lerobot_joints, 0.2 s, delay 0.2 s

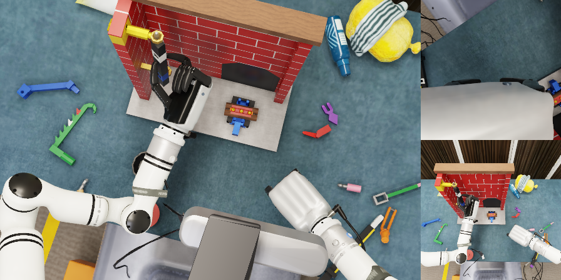R joints 50 -50 -5 -122 -82 48 -30, 304 -151 171, -5 9 -99, 55 83 5, 28, tips -13 75 128, -11 125 134, -17 90 80, -35 89 75, -54 94 72. L joints -53 -104 -31 -96 53 79 -169, 508 149 334, 61 77 18, 79 -60 -10, 16, tips 20 76 128, 23 115 133, 24 86 78, 40 87 71, 58 93 65. Camera 195 -17 1360, 17 4 -98, 21 -98 0
{"right_j1.pos": 50.2, "right_j2.pos": -50.5, "right_j3.pos": -5.4, "right_j4.pos": -122.4, "right_j5.pos": -82.4, "right_j6.pos": 48.1, "right_j7.pos": -30.1, "right_grip.pos": 27, "right_thumb_x.pos": -13.0, "right_thumb_y.pos": 75.2, "right_thumb_z.pos": 128.4, "right_index_x.pos": -11.4, "right_index_y.pos": 125.4, "right_index_z.pos": 134.2, "right_middle_x.pos": -17.1, "right_middle_y.pos": 89.7, "right_middle_z.pos": 80.4, "right_ring_x.pos": -34.9, "right_ring_y.pos": 89.0, "right_ring_z.pos": 75.3, "right_little_x.pos": -54.0, "right_little_y.pos": 94.4, "right_little_z.pos": 72.1, "left_j1.pos": -52.7, "left_j2.pos": -103.6, "left_j3.pos": -31.0, "left_j4.pos": -95.8, "left_j5.pos": 52.8, "left_j6.pos": 79.4, "left_j7.pos": -169.1, "left_grip.pos": 15, "left_thumb_x.pos": 20.3, "left_thumb_y.pos": 75.7, "left_thumb_z.pos": 127.7, "left_index_x.pos": 23.3, "left_index_y.pos": 115.4, "left_index_z.pos": 133.1, "left_middle_x.pos": 23.7, "left_middle_y.pos": 85.7, "left_middle_z.pos": 78.5, "left_ring_x.pos": 40.4, "left_ring_y.pos": 87.0, "left_ring_z.pos": 70.8, "left_little_x.pos": 58.1, "left_little_y.pos": 93.5, "left_little_z.pos": 64.6}

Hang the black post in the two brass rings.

{"right_j1.pos": 50.2, "right_j2.pos": -50.5, "right_j3.pos": -5.4, "right_j4.pos": -122.4, "right_j5.pos": -82.4, "right_j6.pos": 48.1, "right_j7.pos": -30.1, "right_grip.pos": 33, "right_thumb_x.pos": -13.0, "right_thumb_y.pos": 75.5, "right_thumb_z.pos": 128.3, "right_index_x.pos": -11.4, "right_index_y.pos": 125.1, "right_index_z.pos": 134.1, "right_middle_x.pos": -17.2, "right_middle_y.pos": 89.7, "right_middle_z.pos": 80.5, "right_ring_x.pos": -34.9, "right_ring_y.pos": 89.0, "right_ring_z.pos": 75.3, "right_little_x.pos": -54.0, "right_little_y.pos": 94.4, "right_little_z.pos": 72.1, "left_j1.pos": -53.3, "left_j2.pos": -102.6, "left_j3.pos": -31.9, "left_j4.pos": -96.8, "left_j5.pos": 52.2, "left_j6.pos": 79.5, "left_j7.pos": -168.1, "left_grip.pos": 0, "left_thumb_x.pos": 20.4, "left_thumb_y.pos": 75.5, "left_thumb_z.pos": 127.7, "left_index_x.pos": 23.3, "left_index_y.pos": 115.5, "left_index_z.pos": 133.1, "left_middle_x.pos": 23.7, "left_middle_y.pos": 85.7, "left_middle_z.pos": 78.4, "left_ring_x.pos": 40.4, "left_ring_y.pos": 87.0, "left_ring_z.pos": 70.8, "left_little_x.pos": 58.1, "left_little_y.pos": 93.5, "left_little_z.pos": 64.6}
